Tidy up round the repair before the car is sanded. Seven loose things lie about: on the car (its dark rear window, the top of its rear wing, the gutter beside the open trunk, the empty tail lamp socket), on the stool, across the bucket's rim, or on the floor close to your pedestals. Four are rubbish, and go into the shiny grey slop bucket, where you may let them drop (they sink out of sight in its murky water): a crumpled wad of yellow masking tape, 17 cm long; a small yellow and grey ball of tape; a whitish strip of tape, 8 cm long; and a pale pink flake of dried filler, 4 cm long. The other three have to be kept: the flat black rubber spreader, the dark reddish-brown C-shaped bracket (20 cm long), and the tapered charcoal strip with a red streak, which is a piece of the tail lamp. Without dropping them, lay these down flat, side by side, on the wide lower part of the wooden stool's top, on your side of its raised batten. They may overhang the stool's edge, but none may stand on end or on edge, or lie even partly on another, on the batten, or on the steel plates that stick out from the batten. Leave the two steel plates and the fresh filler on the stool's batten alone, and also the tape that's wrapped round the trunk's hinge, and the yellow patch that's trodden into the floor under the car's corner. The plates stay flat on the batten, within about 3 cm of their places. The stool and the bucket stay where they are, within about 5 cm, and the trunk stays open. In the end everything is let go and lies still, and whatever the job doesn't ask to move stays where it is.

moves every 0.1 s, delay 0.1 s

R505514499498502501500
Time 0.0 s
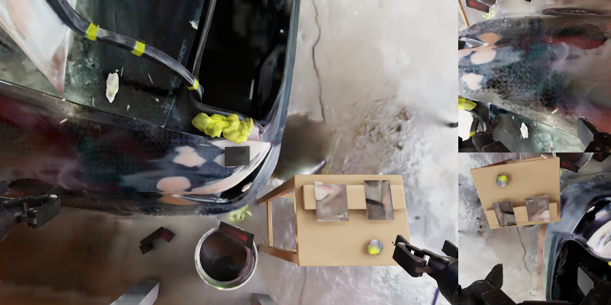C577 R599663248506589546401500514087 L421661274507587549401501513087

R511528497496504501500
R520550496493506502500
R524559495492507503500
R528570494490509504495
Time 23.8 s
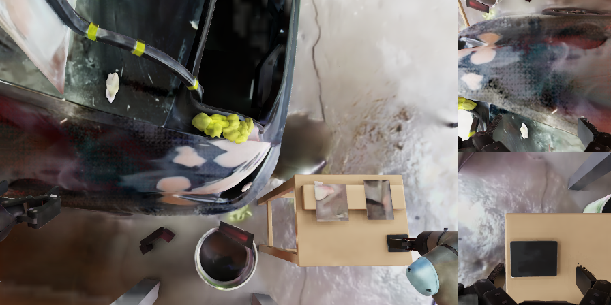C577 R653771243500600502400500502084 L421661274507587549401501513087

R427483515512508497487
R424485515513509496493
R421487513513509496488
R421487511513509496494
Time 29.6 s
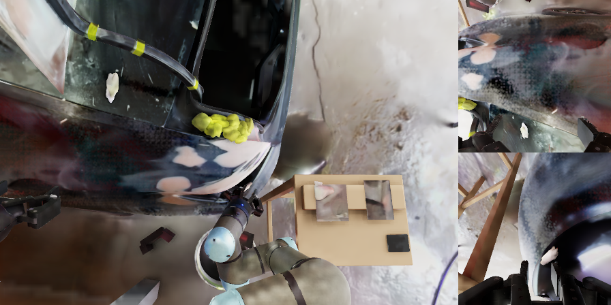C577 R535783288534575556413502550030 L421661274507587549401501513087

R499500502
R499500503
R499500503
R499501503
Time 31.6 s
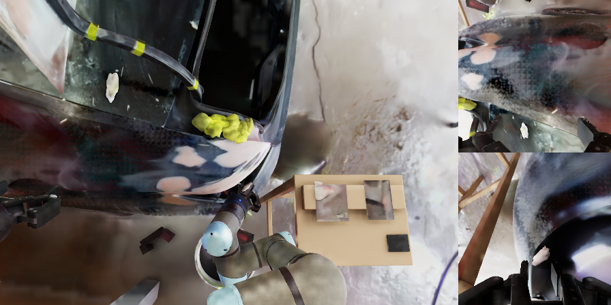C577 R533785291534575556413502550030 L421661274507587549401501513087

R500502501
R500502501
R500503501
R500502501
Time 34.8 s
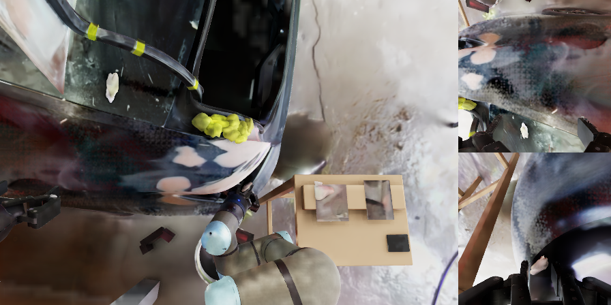C577 R533788291534575556413502550029 L421661274507587549401501513087

R500499501500500500473
R501500500500500500485
R501500500500500500485
R501500500500500500485
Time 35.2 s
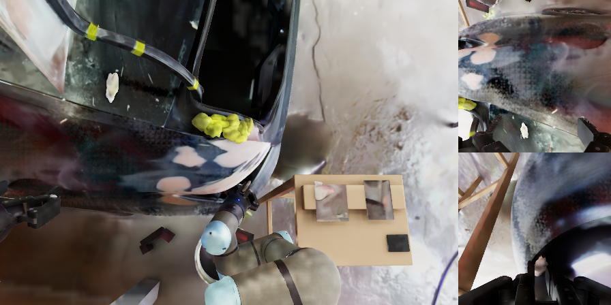C577 R533788292534575557413502550015 L421661274507587549401501513087

R500498500
R500496500
R500492501
R500490500
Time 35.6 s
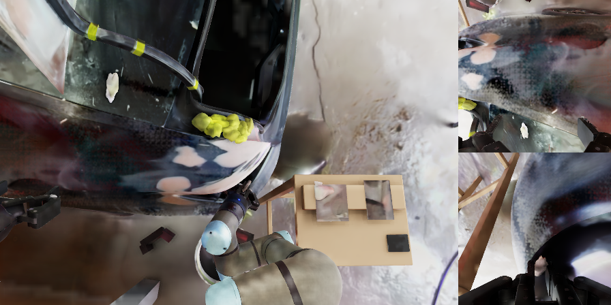C577 R533787292534575556413502550015 L421661274507587549401501513087

R500492500
R500496500
hold
hold
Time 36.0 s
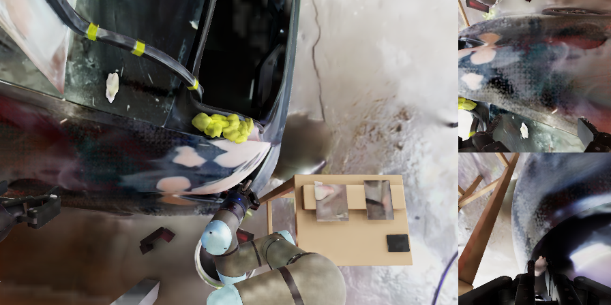C577 R533785292534575556413502550015 L421661274507587549401501513087

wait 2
R505501486
R511502472
R511516457496495500490
R508528454492490500490
R498549452486483501490
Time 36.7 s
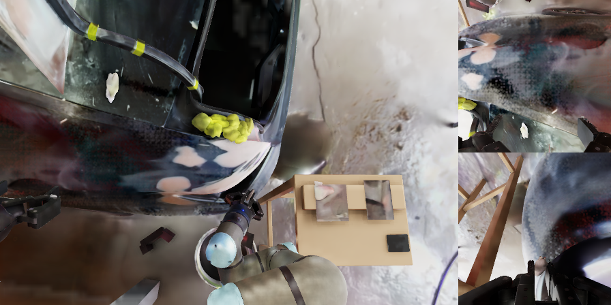C577 R535787282532577556412503547015 L421661274507587549401501513087

R493560452484480501490
R488563447482477501490
R489558441483477500490
R489550435483478500490
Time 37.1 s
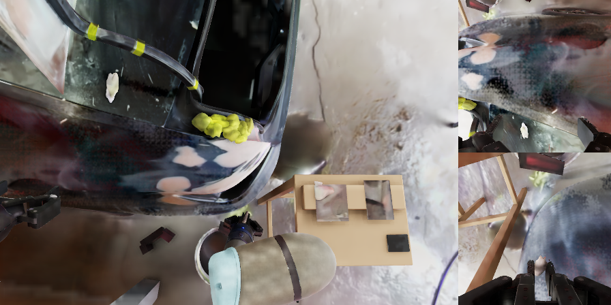C577 R532810261517588544402509518015 L421661274507587549401501513087

R490547432484480500490
R489547432483479501490
R488551434482477501490
R486558443481476501490
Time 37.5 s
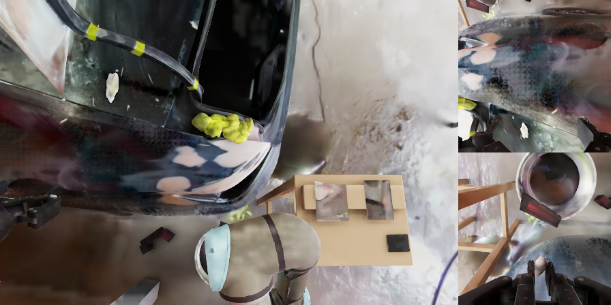C577 R528825240507595530401510494015 L421661274507587549401501513087

R485563449482477500490
R484564461484480500490
R484562468486482500490
R488549480489487500490
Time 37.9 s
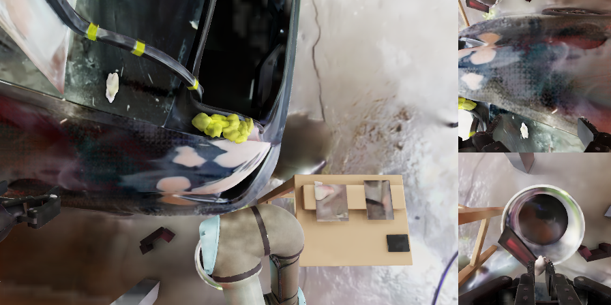C577 R521849222500600508407503463015 L421661274507587549401501513087

R491539485491489500490
R496521492495494500525
R498511495498497500525
R500502498500500500525
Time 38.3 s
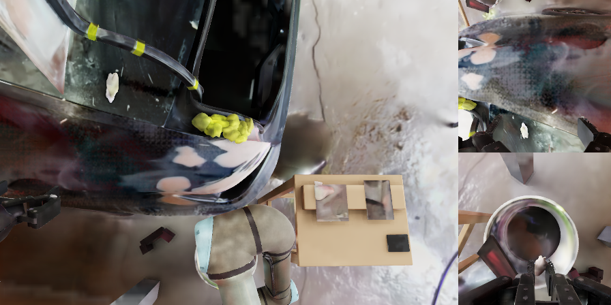C577 R519859219500600501411500454020 L421661274507587549401501513087

R500501499500500500515
hold
hold
hold
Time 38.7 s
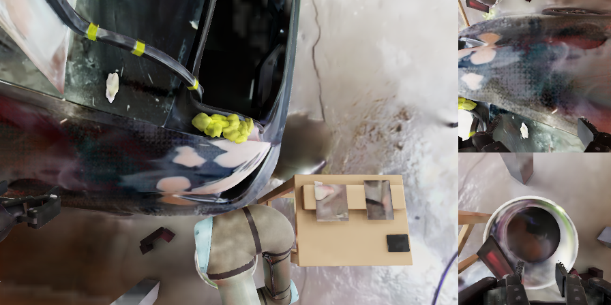C577 R519859219500600501411500454040 L421661274507587549401501513087

hold
hold
hold
R502486499500498501500
R504472497500496501500
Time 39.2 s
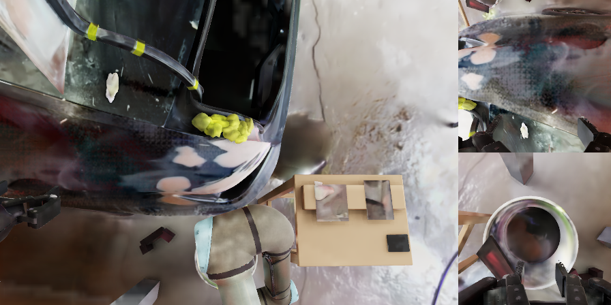C577 R519859218500600500411500454040 L421661274507587549401501513087

R508449496501494501500
R509438495501493501500
R511426496502491501507
R510422497502491502507
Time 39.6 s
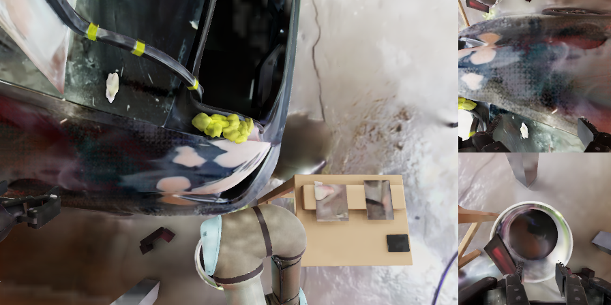C577 R522838216498600501416499446041 L421661274507587549401501513087

R510419500502490502509
R509418502501490502500
R507419507501489501506
R505419510502489501500
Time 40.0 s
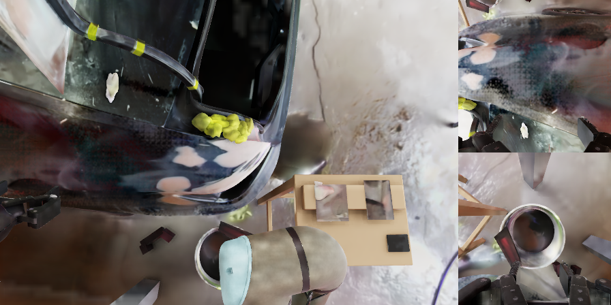C577 R526809217496600502423498436050 L421661274507587549401501513087

R503420516502489502507
R501421519502488502500
R498423527502488502508
R496425533503487502500
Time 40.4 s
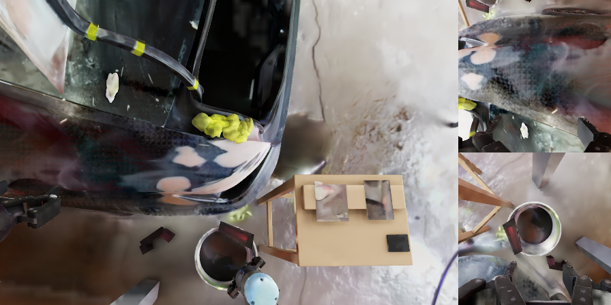C577 R526784222494600503432498426057 L421661274507587549401501513087

R493429541503487503508
R491433545502487502500
R488438552502488502506
R487441554502489501500
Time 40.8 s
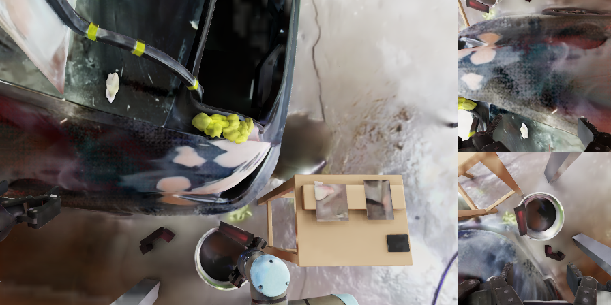C577 R524759237490599505445499417065 L421661274507587549401501513087

R486444557502489502506
R487445558501489502500
R488449561501489502506
R490451562501490502500
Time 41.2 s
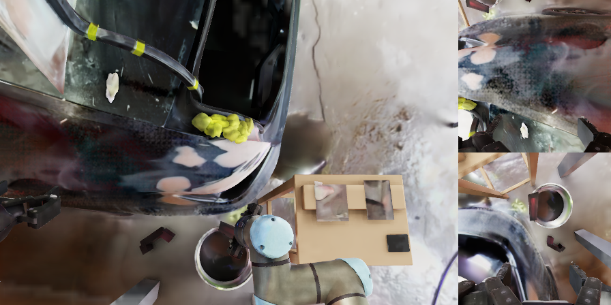C577 R520739257487599505457499410072 L421661274507587549401501513087

R490454565502489501506
R491455567502489502500
R492460569502489501507
R493462570501490502500
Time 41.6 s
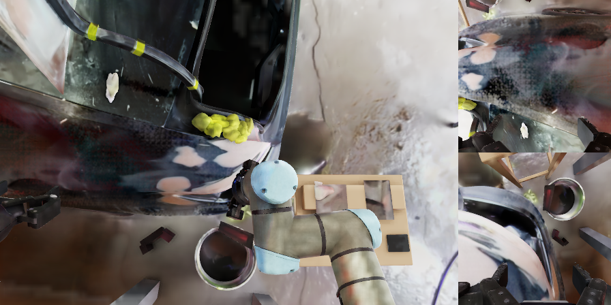C577 R517722281485599505470501405078 L421661274507587549401501513087

R493467572501490501506
R493468574501490502500
R491481570501489502507
R491490566501488502500
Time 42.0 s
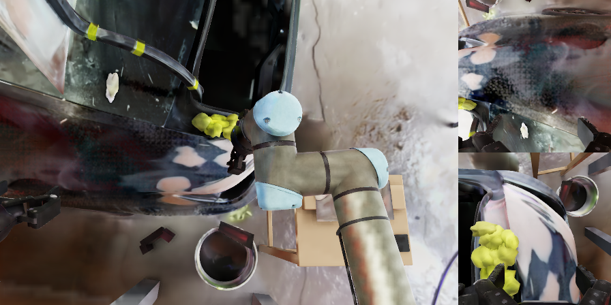C577 R514709311482598505484502401084 L421661274507587549401501513087

R491511542501492501500
R492521523501497500500
R495520505
R497509502
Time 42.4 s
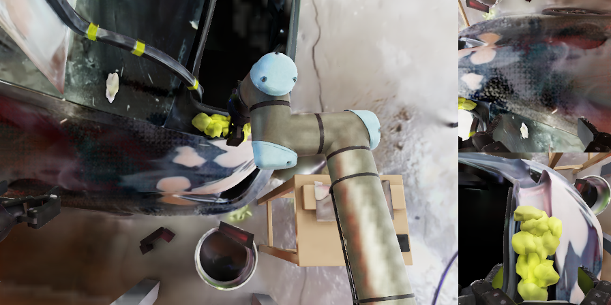C577 R512714322481598505490503400087 L421661274507587549401501513087

hold
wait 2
R497510501
R494519502
R493526502
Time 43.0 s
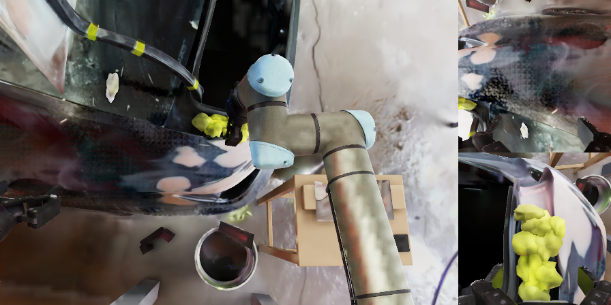C577 R511716322481598505490503401087 L421661274507587549401501513087

R494526502
R495525501
R495524501
R496516500499500500460
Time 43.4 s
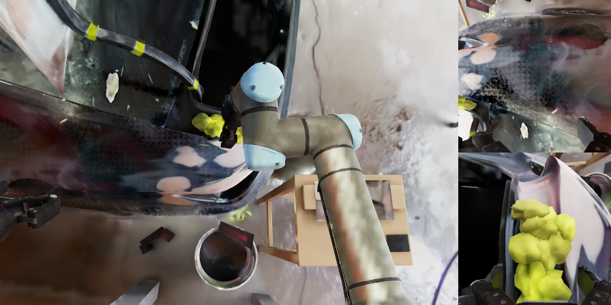C577 R509726323481598505490503401087 L421661274507587549401501513087

R498508500499500500460
R499501500500500500460
R499500500500500500460
R499500500500500500460
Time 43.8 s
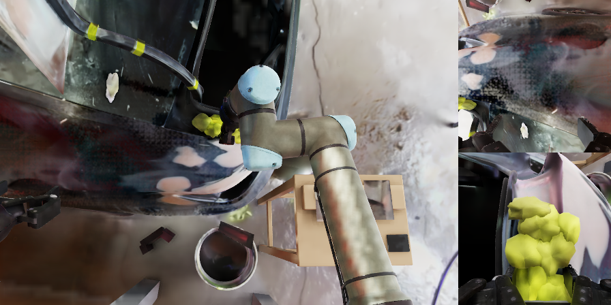C577 R509728323481598504490502400056 L421661274507587549401501513087

R500500499500500500460
R501492499500500500460
R503484499500500500460
R505473499
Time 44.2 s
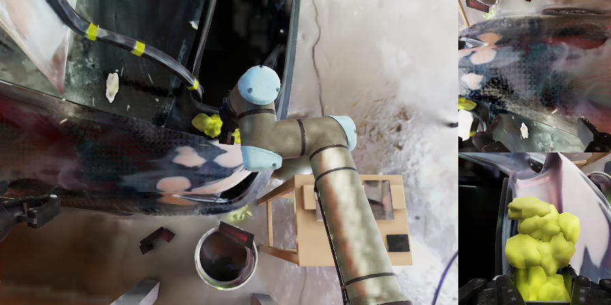C577 R509726323481598503490502400055 L421661274507587549401501513087

R507467500
R507467500
R507470500
R504482500
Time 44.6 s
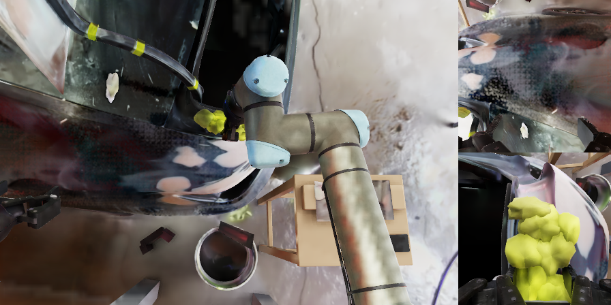C577 R511717323481598503490502400055 L421661274507587549401501513087

R502491500
R501498500
hold
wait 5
R503490493
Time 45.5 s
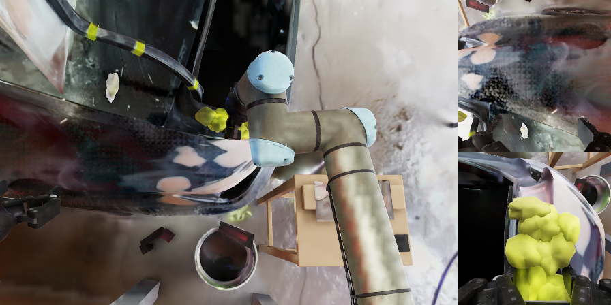C577 R512713322481598504490502400055 L421661274507587549401501513087

R507481485
R511488462500502499490
R513504445499503498490
R513521430499504498490
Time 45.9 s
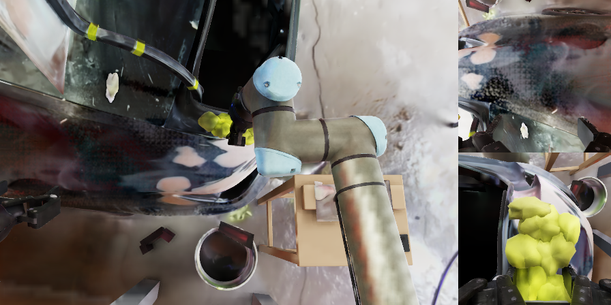C577 R515710311482598504489502401055 L421661274507587549401501513087

R511525429499503498490
R511532428500503498490
R511534430499503498490
R510538432499503498490
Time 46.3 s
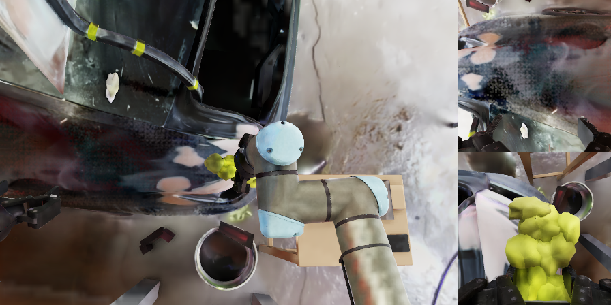C577 R518721285484599504485501401055 L421661274507587549401501513087

R510540434499503498490
R510546437500503498490
R509548438500503498490
R509552442499504498490
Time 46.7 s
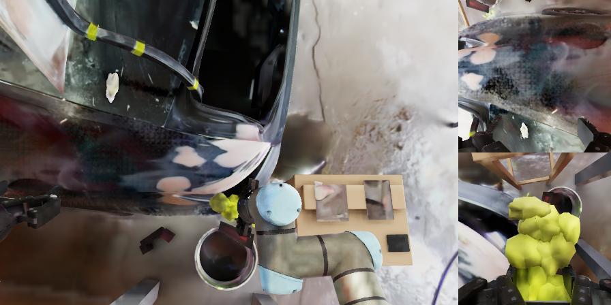C577 R521734265486599503482501402055 L421661274507587549401501513087

R509554444499504497490
R509558447499503498490
R508560449499503498490
R507563454499503498490
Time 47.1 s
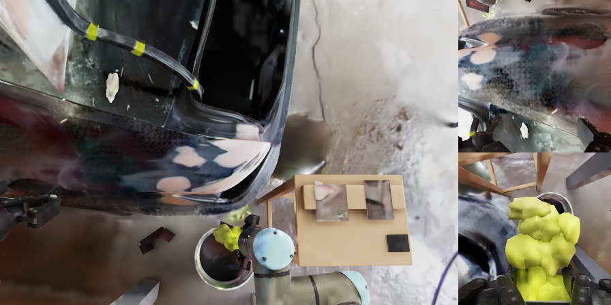C577 R524754245489599503478501403055 L421661274507587549401501513087

R506566456499504497490
R504570462499504497490
R502572465499504497460
R500575472498504498460
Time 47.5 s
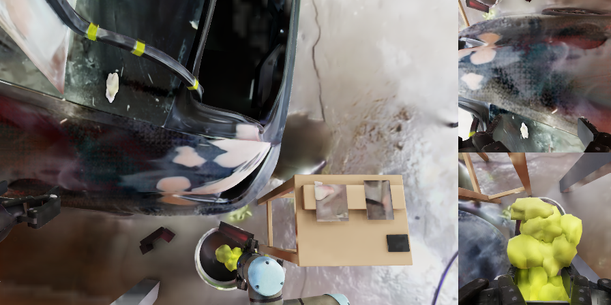C577 R526778230492600503473501404053 L421661274507587549401501513087

R498576475499503498460
R496578480498503498490
R495578482499503497490
R493579488499503498490
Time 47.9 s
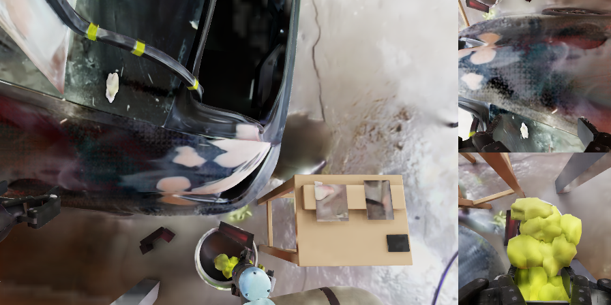C577 R524809221495600502469500405053 L421661274507587549401501513087

R493580491499503498490
R491580495499503498490
R491579496499503498490
R490572498499503498490
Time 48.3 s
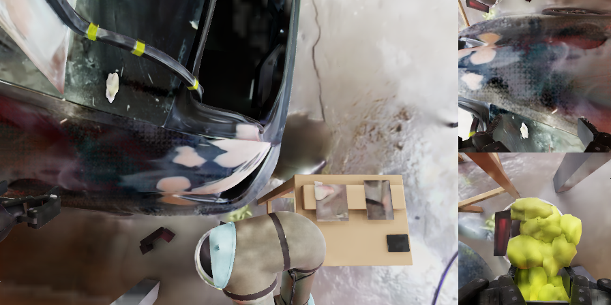C577 R522834219498600501465500406053 L421661274507587549401501513087

R491565499499502498490
R493549500
R495539499499501499490
R498521500500501500528
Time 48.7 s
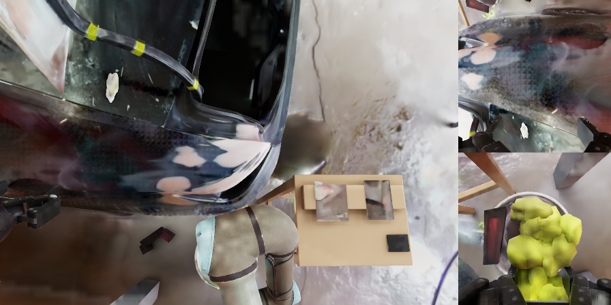C577 R519856219499600500463500407053 L421661274507587549401501513087

R499511499500501500528
R500503499500500500528
R500502499499500500520
R500501499499500500508
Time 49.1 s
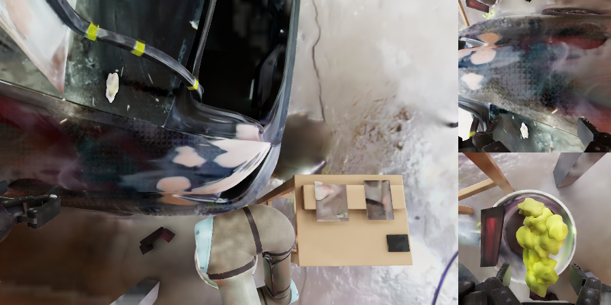C577 R518859219499600500463500407076 L421661274507587549401501513087

hold
hold
hold
hold
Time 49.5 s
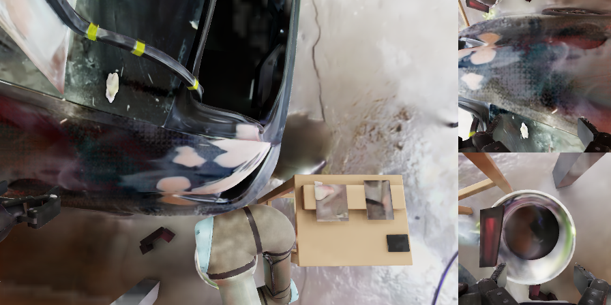C577 R518859219499600500463500407080 L421661274507587549401501513087

hold
hold
hold
hold
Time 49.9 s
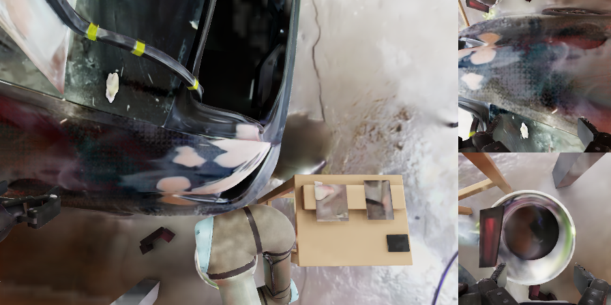C577 R518859219499600500463499407080 L421661274507587549401501513087

hold
R499486499501502500500
R499472498502504501500
R498450496503507502500
R497440495504508503500
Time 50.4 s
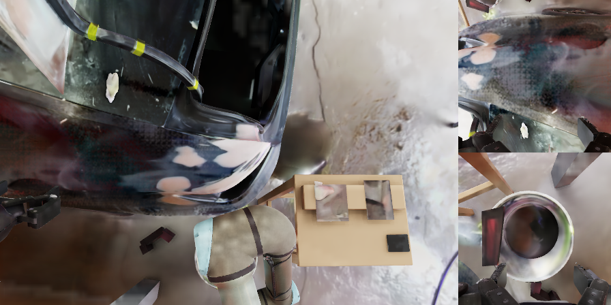C577 R518851218499600501459501409080 L421661274507587549401501513087

R497427496504510503500
R497424496504510504500
R498420499504510504500
R499421500505510504500
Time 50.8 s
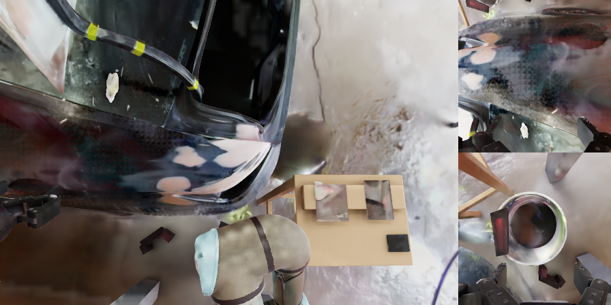C577 R517827217495600506449503414080 L421661274507587549401501513087

R499420505505510503500 L506504512500499502495
R500421506505511504500 L512508524501497505495
R501420511505511504500 L519513538501496507489
R502421511505511504500 L521513541501495508494
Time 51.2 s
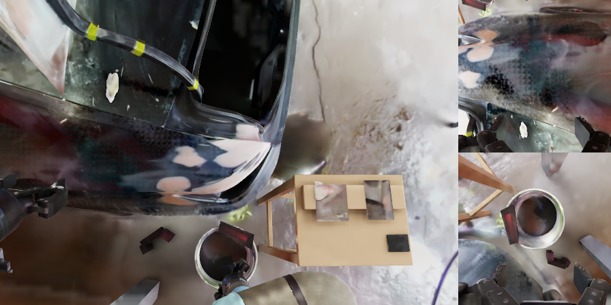C577 R517795218492599513437505423080 L424663280502587550401496510082

R502421517505511504500 L522516544501495509487
R503423518505512504500 L523514544501495509493
R504423524505512504500 L522515544501495509487
R504423526505512504500 L522514544501495509493
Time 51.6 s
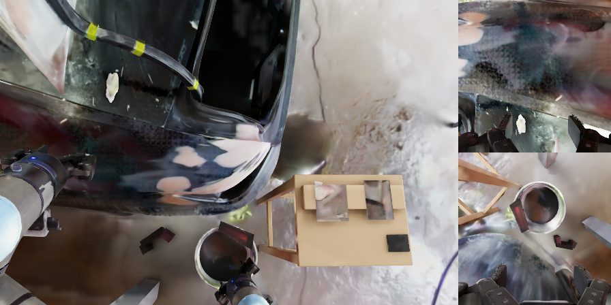C577 R518771223490598520427506432080 L431668294490586551401486504069

R505424529505512504500 L522514544501495509487
R506425528505512504500 L523514544501495509494
R507424527505511504500 L523514544501495508487
R508424526505511504500 L522515544502495509493
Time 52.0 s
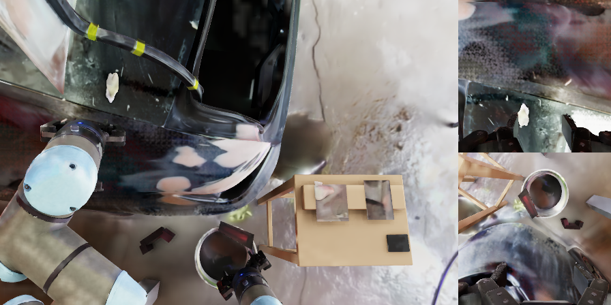C577 R520744233489596527418506444080 L440674310478583551403475498056

R508423524505511504500 L521515544502495509485
R508424522505511504500 L520517544501494510493
R508422520505511504500 L512523541501495507491
R509423519504511504500 L504530539500497505500
